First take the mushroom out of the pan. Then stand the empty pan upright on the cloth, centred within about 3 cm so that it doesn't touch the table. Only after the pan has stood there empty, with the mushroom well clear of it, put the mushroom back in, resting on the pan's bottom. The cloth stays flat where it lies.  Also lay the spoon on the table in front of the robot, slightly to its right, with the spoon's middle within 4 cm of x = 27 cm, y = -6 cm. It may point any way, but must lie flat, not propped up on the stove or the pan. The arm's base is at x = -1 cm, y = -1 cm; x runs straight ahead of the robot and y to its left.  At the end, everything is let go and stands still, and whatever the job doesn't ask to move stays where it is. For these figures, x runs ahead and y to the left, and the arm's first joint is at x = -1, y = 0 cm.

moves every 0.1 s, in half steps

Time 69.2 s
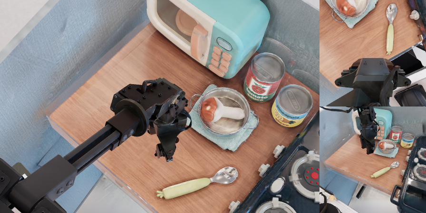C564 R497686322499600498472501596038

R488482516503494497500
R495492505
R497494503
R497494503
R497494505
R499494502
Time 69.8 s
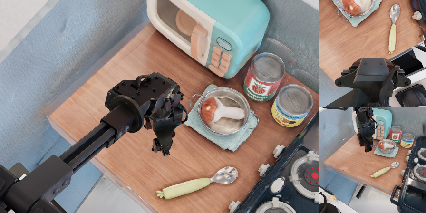C564 R496685323499600499471501596038

hold
hold
hold
hold
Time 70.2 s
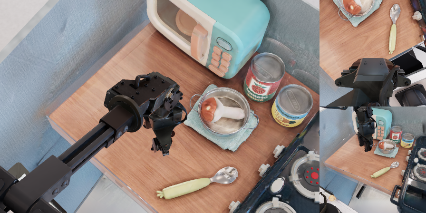C564 R496685323499600499470501596038

hold
hold
hold
hold
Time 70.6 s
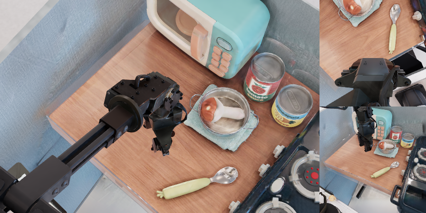C564 R496685323500600499470501596038

hold
hold
hold
hold
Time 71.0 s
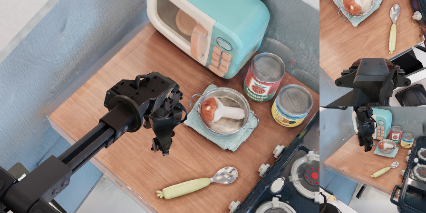C564 R496685323500600499470501596038

done
